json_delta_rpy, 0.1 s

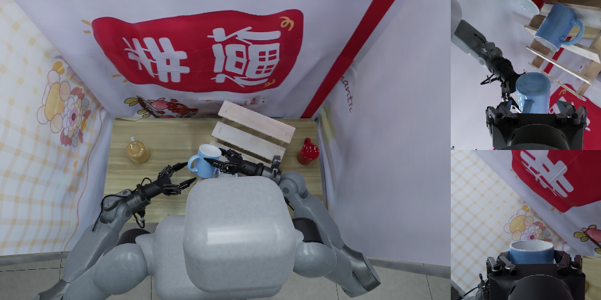R 313 21 356, 40 91 6, 66 -24 -71, 79. L 263 88 328, 40 -92 3, 78 32 -54, 88. Camera 23 -17 1331, 29 -2 -96, -6 -100 0

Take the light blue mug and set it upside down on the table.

{"right": {"position": {"x": -0.8, "y": 0.7, "z": 0.3}, "grip": 0.71}, "left": {"position": {"x": 2.2, "y": -5.2, "z": 0.7}, "grip": 1.00}}
